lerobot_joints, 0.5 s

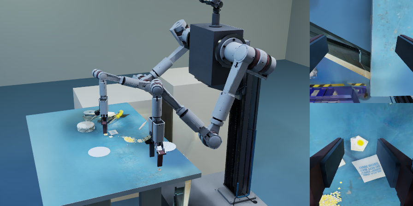R joints 143 -92 -104 -60 11 111 31, 563 -195 31, 0 0 -100, -28 -96 0, 41. L joints -115 -85 102 -112 -13 134 -20, 478 408 127, 2 0 -100, 3 -100 0, 78. Camera 945 1676 883, -32 -88 -34, -94 34 0
{"right_j1.pos": 142.8, "right_j2.pos": -92.0, "right_j3.pos": -104.2, "right_j4.pos": -59.5, "right_j5.pos": 11.3, "right_j6.pos": 111.5, "right_j7.pos": 30.8, "right_grip.pos": 52, "left_j1.pos": -114.5, "left_j2.pos": -85.4, "left_j3.pos": 101.9, "left_j4.pos": -112.4, "left_j5.pos": -12.6, "left_j6.pos": 134.1, "left_j7.pos": -19.7, "left_grip.pos": 100}

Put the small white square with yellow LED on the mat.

{"right_j1.pos": 142.6, "right_j2.pos": -92.0, "right_j3.pos": -104.3, "right_j4.pos": -59.0, "right_j5.pos": 11.1, "right_j6.pos": 110.7, "right_j7.pos": 31.1, "right_grip.pos": 47, "left_j1.pos": -114.5, "left_j2.pos": -85.4, "left_j3.pos": 101.9, "left_j4.pos": -112.4, "left_j5.pos": -12.6, "left_j6.pos": 134.1, "left_j7.pos": -19.7, "left_grip.pos": 100}
